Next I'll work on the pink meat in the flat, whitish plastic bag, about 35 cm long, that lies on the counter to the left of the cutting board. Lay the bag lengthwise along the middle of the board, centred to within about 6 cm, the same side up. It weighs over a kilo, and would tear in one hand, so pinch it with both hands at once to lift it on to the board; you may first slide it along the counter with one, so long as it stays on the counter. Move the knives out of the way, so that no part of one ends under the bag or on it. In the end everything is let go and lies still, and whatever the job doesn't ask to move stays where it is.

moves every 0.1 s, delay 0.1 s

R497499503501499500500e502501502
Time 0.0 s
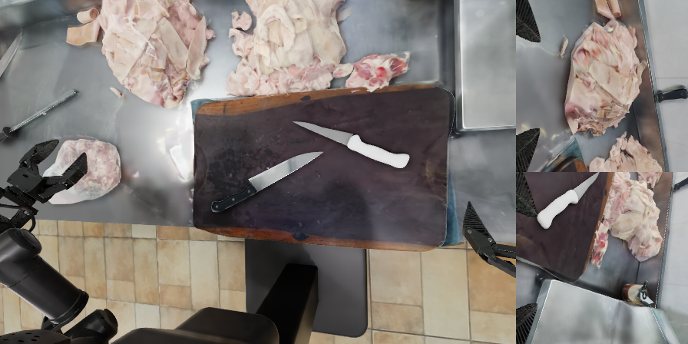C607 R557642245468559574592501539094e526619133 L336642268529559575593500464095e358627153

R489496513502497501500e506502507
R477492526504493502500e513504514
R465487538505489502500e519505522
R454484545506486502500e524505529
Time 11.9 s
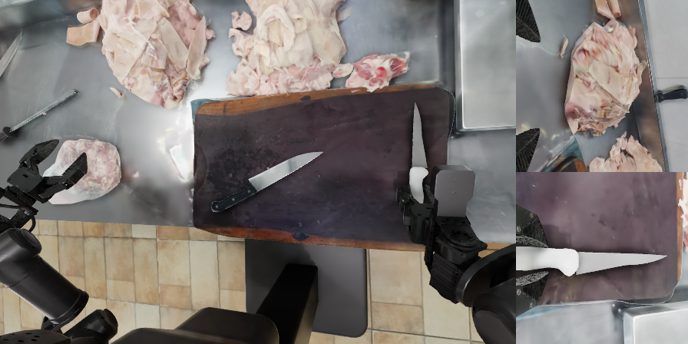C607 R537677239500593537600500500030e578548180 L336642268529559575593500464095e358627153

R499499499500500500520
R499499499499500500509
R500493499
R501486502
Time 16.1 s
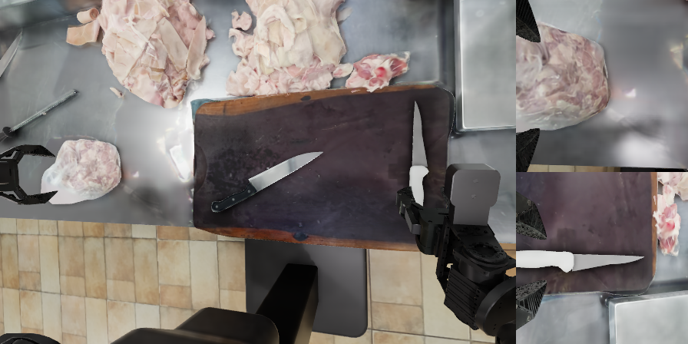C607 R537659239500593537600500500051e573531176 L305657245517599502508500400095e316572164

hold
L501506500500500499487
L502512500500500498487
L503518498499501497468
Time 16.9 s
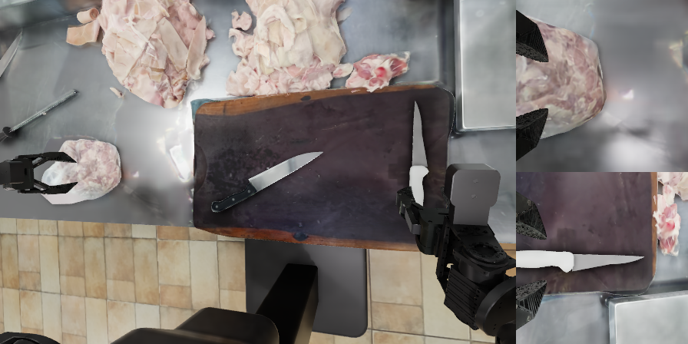C607 R537659239500593537600500500051e573531176 L308667246523597503507501400052e316570170

L499524495499500500491
L500514496
L499504496498500500487
L499500496498500500487
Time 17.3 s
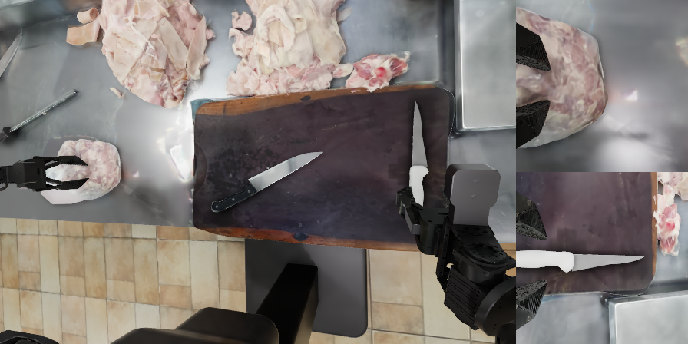C607 R537659239500593537600500500051e573531176 L308674246524597503506501400037e316569174

L499499495499500500478
L498499495499500500483
L498499496499499500476
L498499498499499500480
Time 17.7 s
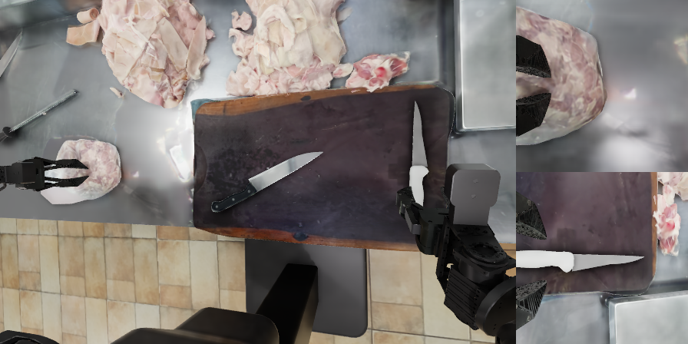C607 R537659239500593537600500500051e573531176 L308673246525597502506500400018e316569174

L498493500500499501485
L498486500500500501485
L498483500501500500485
L498483500
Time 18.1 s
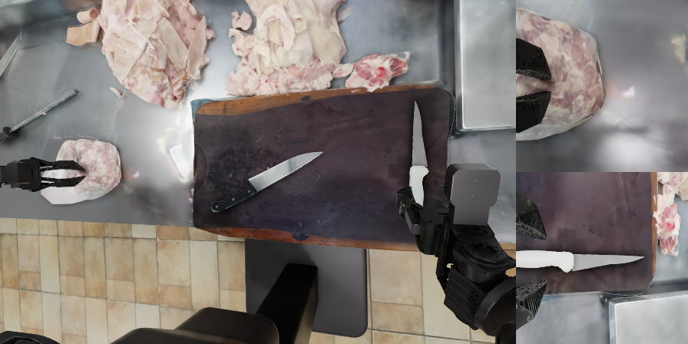C607 R537659239500593537600500500051e573531176 L308669245524597501506499400016e316570172

L499489501
L499494503
L500497503
L500497503
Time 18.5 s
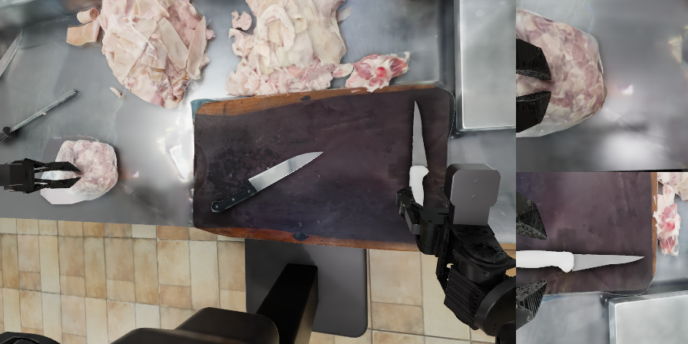C607 R537659239500593537600500500051e573531176 L307667244524597501506499400015e316571169

L500497503
L500497503
L500498503
L500498503
L500499502
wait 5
L508498501500499500490
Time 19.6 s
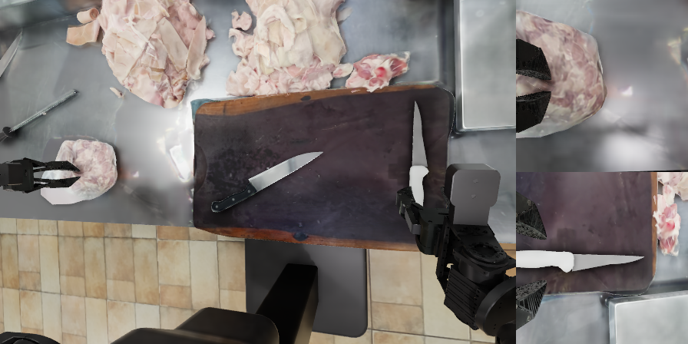C607 R537659239500593537600500500051e573531176 L307666245524597501506500400015e316571169

L516497501500498500490
L528496500500497499490
L534496499499497499490
L537497500500498499490
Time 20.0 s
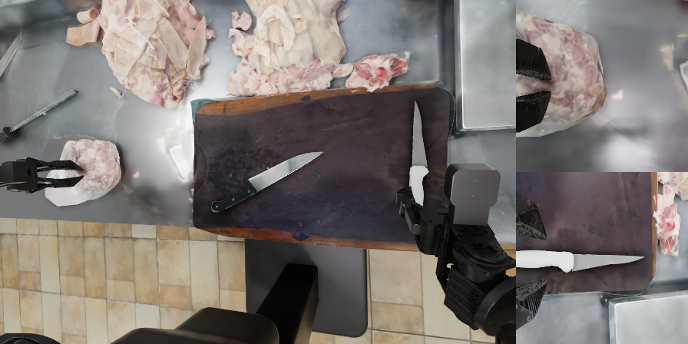C607 R537659239500593537600500500051e573531176 L314665246523597503512500401015e316572165

L537499500500498499490
L537501499
L537501499500499500490
L537501498499499500490
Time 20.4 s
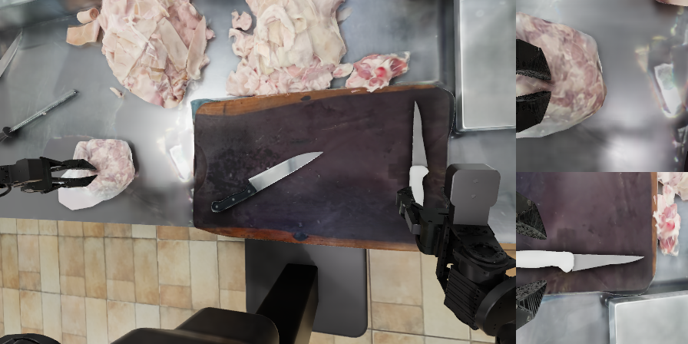C607 R537659239500593537600500500051e573531176 L327664246523597504516501401015e317573162

L538502497499499499490
L538502497
L539501497499500499490
L538501498
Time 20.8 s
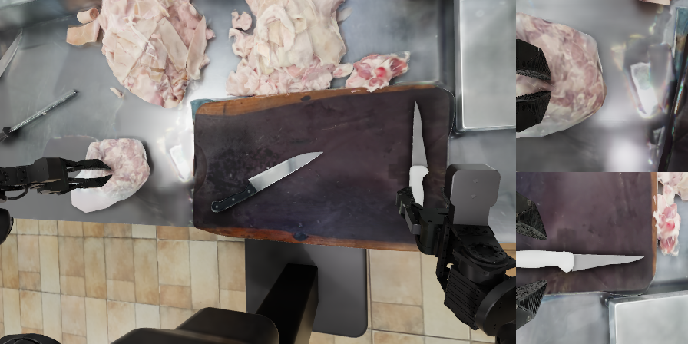C607 R537659239500593537600500500051e573531176 L340664246523597505520501402015e317573162

L538501498499500499490
L538500498
L538500498499501500490
L538500498500501500490
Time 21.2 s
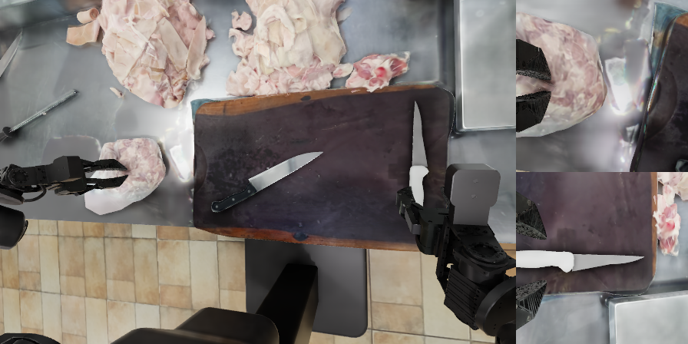C607 R537659239500593537600500500051e573531176 L354664246523597506523500403015e316572167

L536500498
L524500497
L519500498499501499490
L519501499
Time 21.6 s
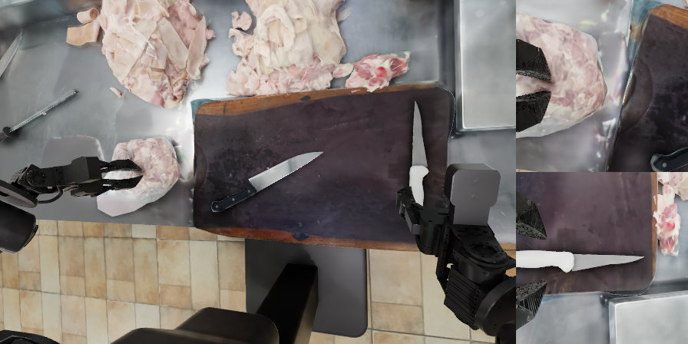C607 R537659239500593537600500500051e573531176 L365664246523597506523500403015e316569174

L521499498
L516500498
L510500498
L505504497
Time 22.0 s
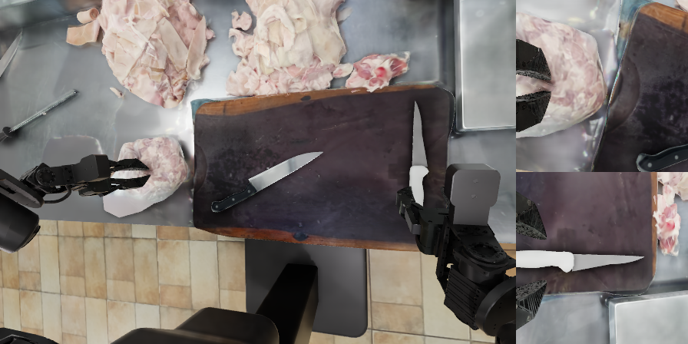C607 R537659239500593537600500500051e573531176 L371664246524597506524500403015e316567179

L503507497
L503508496
L502507496
L501507496
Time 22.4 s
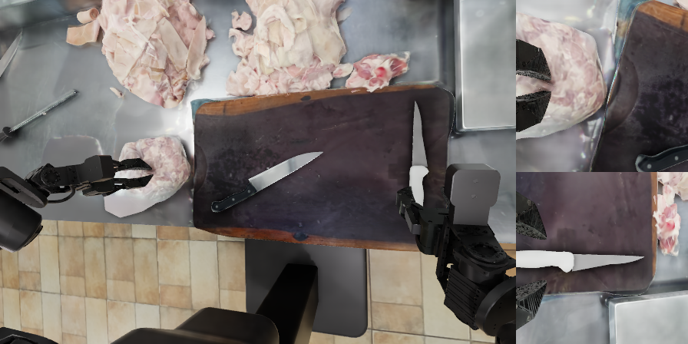C607 R537659239500593537600500500051e573531176 L372666247524597506523501403015e316567181

L501508496
L500508496
L500507496
L499505496
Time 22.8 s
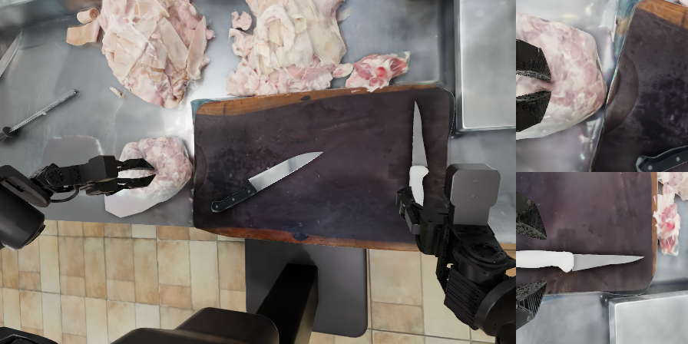C607 R537659239500593537600500500051e573531176 L373668247524597506523501403015e316566182

L499503496
L499503496
L499503496
L499503496
L499503496
L499502497
L499502497
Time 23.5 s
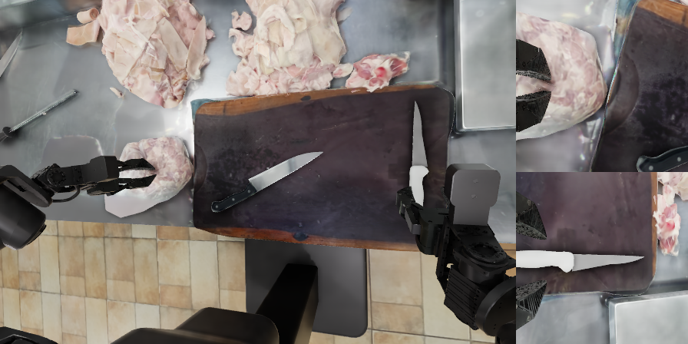C607 R537659239500593537600500500051e573531176 L373668247524597506522501403014e316566182

L499502497
L499501497
L499501497
L500501498
L500501498
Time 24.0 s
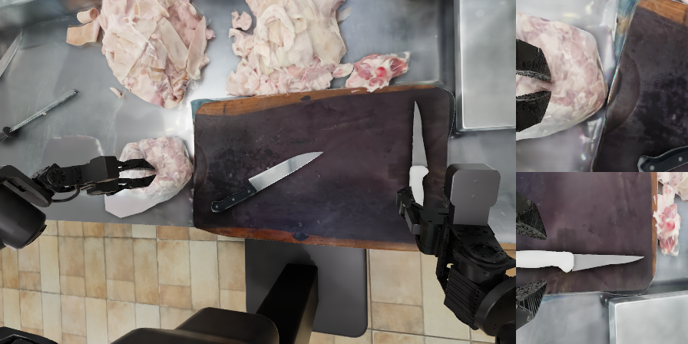C607 R537659239500593537600500500051e573531176 L372668246524597506522501402014e316566182

L500501498
L500501498
L500501498
L500501498
L500501498
L500501498
L500501498
L500501498499499500537
L500500498499499500537
L501498502501500500530
L501495505502501500513
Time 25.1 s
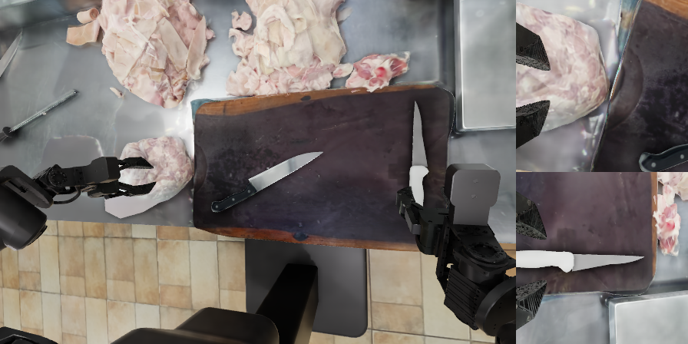C607 R537659239500593537600500500051e573531176 L372669244524597504523498403042e316566182

L501488504
L502482505
L502474507
L501468506
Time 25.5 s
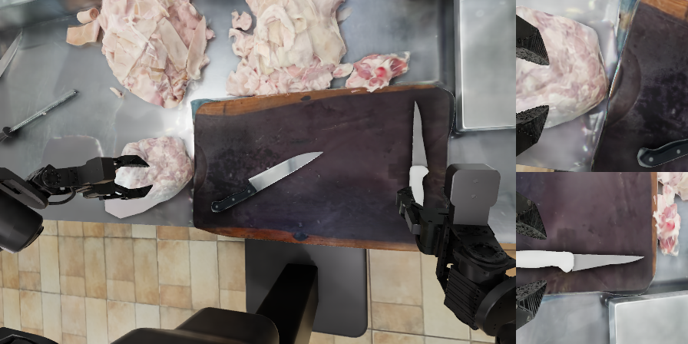C607 R537659239500593537600500500051e573531176 L372665244524597503523498403050e316567180

L501478507
L502491507
L501497504
L501497504
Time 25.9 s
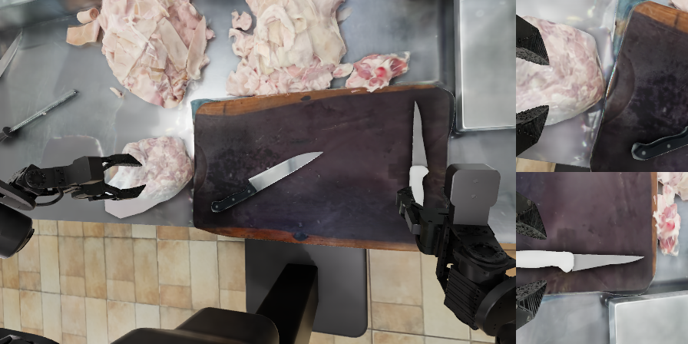C607 R537659239500593537600500500051e573531176 L372659245524597504523499403050e316568177

L501497504
L501497504
L501497503
L501498502
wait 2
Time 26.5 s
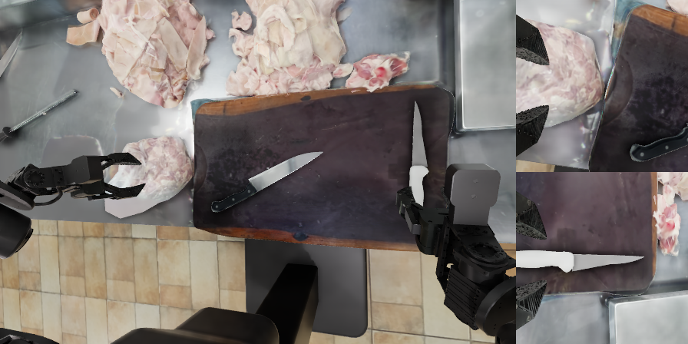C607 R537659239500593537600500500051e573531176 L372658245524597505523500403050e316567179

hold
L513500497500498501500
L526501494499496502500
L533500492499497503500
L532499494500497503500
L533500493499498503500
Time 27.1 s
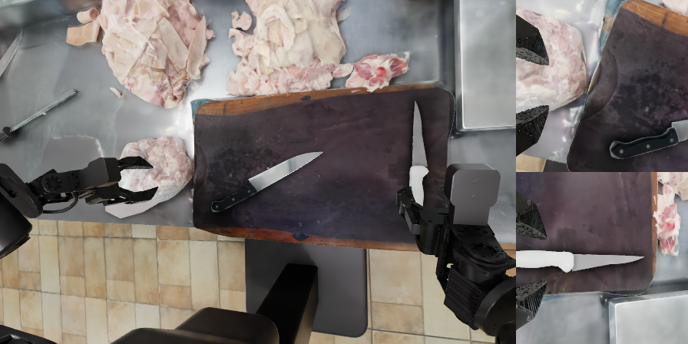C607 R537659239500593537600500500051e573531176 L383659243521597506530500405050e318561191

L533502493498497503505
L532502494499496503505
L533502493499496502500
L534503493499497502500
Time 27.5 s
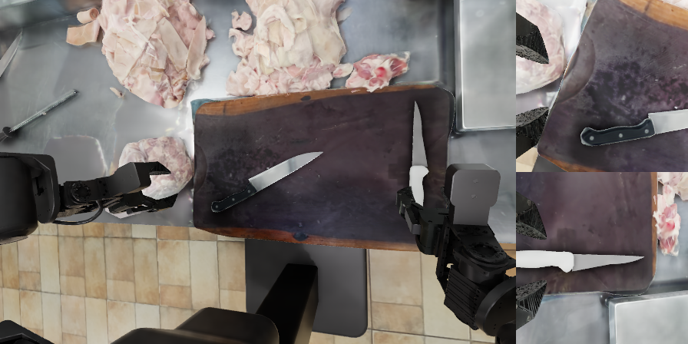C607 R537659239500593537600500500051e573531176 L397659239517598506536500407054e326555209

L534503493499496502500
L534503492498496502500
L533503492498496503500
L534503493499496503500
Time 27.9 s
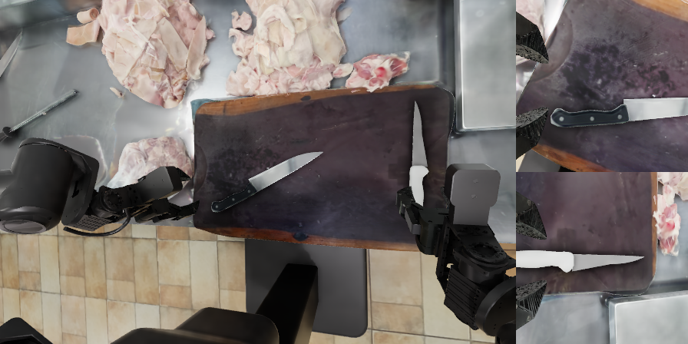C607 R537659239500593537600500500051e573531176 L411659235514599506542500409055e337553224

L531503493499497502500
L519503495
L516502496499498501505
L517502496499497501505
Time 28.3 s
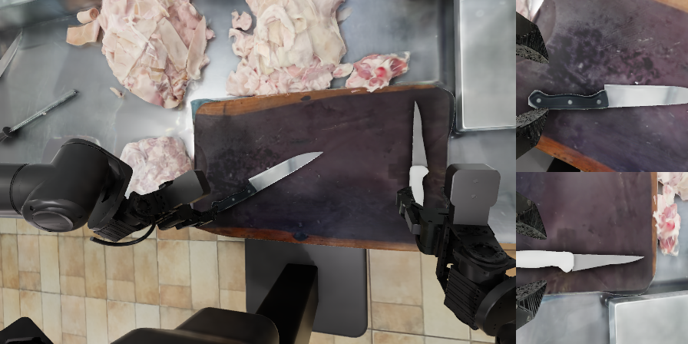C607 R537659239500593537600500500051e573531176 L422659233511599506546500411055e348552234

L516502497
L513501497500499501500
L511501498
L509502498499499500500
